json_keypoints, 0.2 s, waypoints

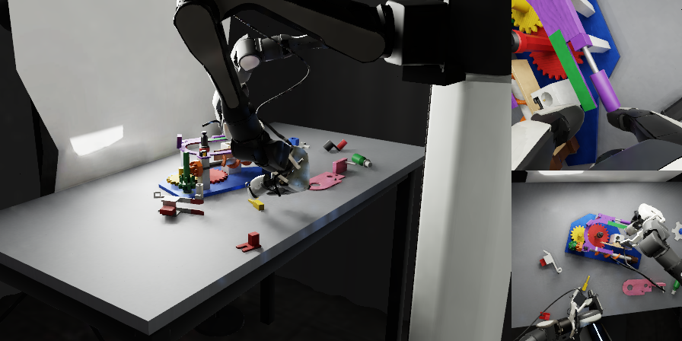R 555 -50 90, -19 32 -93, 75 -57 -35, 22, tips -13 -96 79, -12 -48 84, -23 -74 14, -41 -74 7, -58 -73 -5. L 287 117 40, 66 -3 -75, -23 -96 -16, 27, tips 13 -98 78, 13 -46 78, 18 -72 14, 35 -73 4, 53 -71 -3. Camera -527 1046 492, 64 -71 -31, -74 -67 0
{"right": {"points": [578.2, -88.2, 201.3, 539.5, -37.9, 97.3, 570.8, -61.6, 82.6], "thumb": [-12.7, -95.9, 79.2], "index": [-12.4, -48.0, 84.1], "middle": [-23.1, -74.3, 14.4], "ring": [-40.8, -74.2, 7.4], "little": [-58.0, -72.7, -4.9]}, "left": {"points": [207.5, 121.1, 129.9, 281.6, 94.7, 36.4, 292.4, 139.6, 43.9], "thumb": [12.7, -98.0, 78.0], "index": [13.2, -45.7, 77.5], "middle": [18.3, -72.4, 14.1], "ring": [35.2, -72.8, 4.2], "little": [52.6, -71.4, -3.1]}}

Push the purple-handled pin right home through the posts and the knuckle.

{"right": {"points": [578.3, -70.1, 201.4, 536.4, -16.1, 99.8, 573.4, -41.9, 82.4], "thumb": [-12.8, -95.1, 79.0], "index": [-12.5, -48.8, 83.8]}, "left": {"points": [207.6, 121.0, 130.0, 281.1, 91.7, 35.9, 293.3, 142.5, 44.5], "thumb": [12.9, -97.2, 77.8], "index": [13.3, -46.4, 77.3]}}
